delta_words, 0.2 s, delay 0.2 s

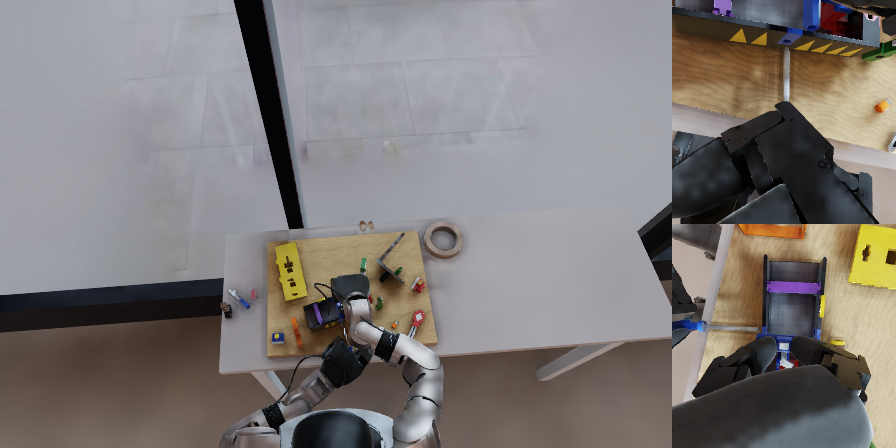R -14 1079 378, -21 97 -11, -37 2 93, 13, tips -11 67 125, -10 88 122, -47 34 57. L 12 1125 263, 24 90 37, 88 -36 31, 11, tips 22 69 118, 26 87 123, 51 33 44. Camera 1173, -2 87 49, 100 2 0

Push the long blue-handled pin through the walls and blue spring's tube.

R left 6 down 7 away 5 tipaway 1 ccw 1 tipright 1 close 13t500500500i500501500 L right 0 tipaway 0 close 11i500500500
